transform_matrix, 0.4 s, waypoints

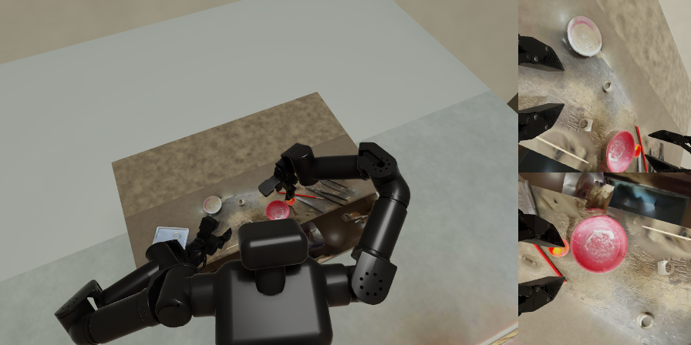R 438 -104 67, 0 0 -100, 80 61 0, 44. L 308 156 50, 63 -36 -69, -52 -86 -2, 48. Camera -120 29 1254, 49 -3 -87, -7 -100 -1
right matrix: -0.606 0.795 0.003 0.438 0.795 0.606 0.001 -0.104 -0.001 0.003 -1.000 0.067; gripper: 0.044
left matrix: 0.582 -0.516 0.628 0.308 -0.367 -0.856 -0.362 0.156 0.725 -0.020 -0.688 0.050; gripper: 0.048

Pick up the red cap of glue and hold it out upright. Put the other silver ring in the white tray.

right matrix: -0.747 0.664 0.002 0.427 0.664 0.747 0.000 -0.135 -0.002 0.001 -1.000 0.044; gripper: 0.045
left matrix: 0.554 -0.656 0.512 0.336 -0.483 -0.755 -0.445 0.057 0.678 -0.001 -0.735 0.050
